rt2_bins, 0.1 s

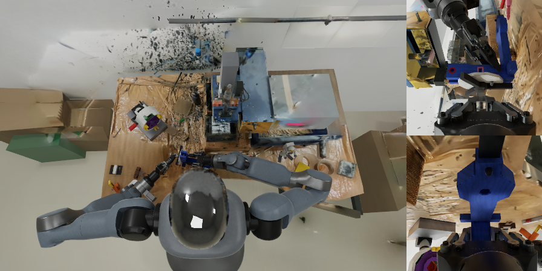R 310 90 80, 20 85 -49, -97 23 0, 34. L 318 148 112, 72 -70 -2, -2 0 -100, 16. Camera -16 -15 1283, 36 1 -93, -1 -100 -1

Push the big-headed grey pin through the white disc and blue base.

0 128 128 128 128 128 128 210 128 127 128 128 128 128 255
